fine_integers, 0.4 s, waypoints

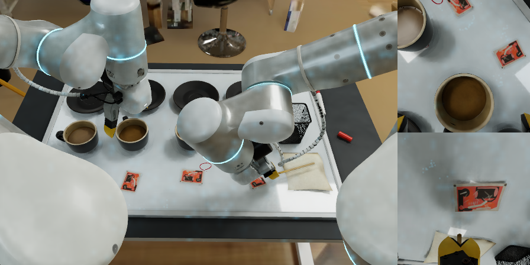R 568 -195 45, 16 -50 -85, 95 30 0, 4. L 719 216 100, 0 0 -100, -74 68 0, 120. Camera 68 42 831, 64 -3 -77, -3 -100 1
56785,-19519,4548,15712,21522,-4422,434,71948,21596,9987,12629,-28759,-57,12025

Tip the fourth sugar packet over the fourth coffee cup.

56913,-19690,3087,15710,21485,-4510,0,71956,21591,9993,12634,-28760,-67,12098
